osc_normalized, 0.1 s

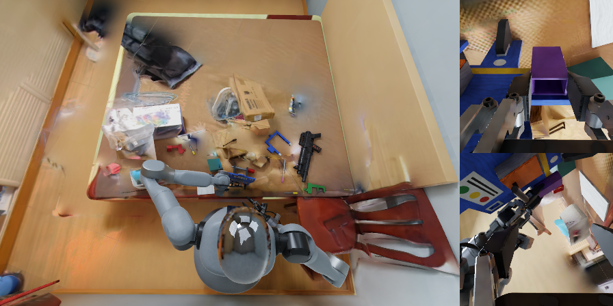R 192 -61 136, 62 78 -7, -44 27 -86, 74. L 326 90 128, 24 -1 -97, 13 99 3, 34. Camera 68 44 1454, 32 2 -95, 8 -100 1

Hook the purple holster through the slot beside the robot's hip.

[0.000, 0.000, 0.000, 0.000, 0.000, 0.000, -0.52, 0.001, 0.000, -0.011, 0.000, 0.000, 0.000, 1.00]
